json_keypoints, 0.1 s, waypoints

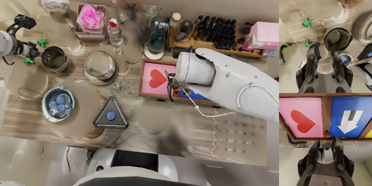R 400 -97 174, 1 0 -100, 7 -100 0, 39. L 447 496 134, 23 -12 -97, -17 -98 8, 33. Camera 223 24 913, 17 3 -99, 18 -98 0
{"right": {"points": [398.7, -97.1, 293.7, 397.8, -67.1, 173.8, 402.2, -126.1, 173.7]}, "left": {"points": [419.3, 510.2, 249.5, 442.6, 469.8, 135.8, 451.4, 521.8, 131.4]}}

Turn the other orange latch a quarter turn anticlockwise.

{"right": {"points": [399.7, -101.6, 267.6, 397.7, -71.5, 147.6, 401.5, -131.7, 147.6]}, "left": {"points": [419.3, 510.3, 249.9, 442.8, 470.3, 136.1, 451.9, 522.9, 132.0]}}
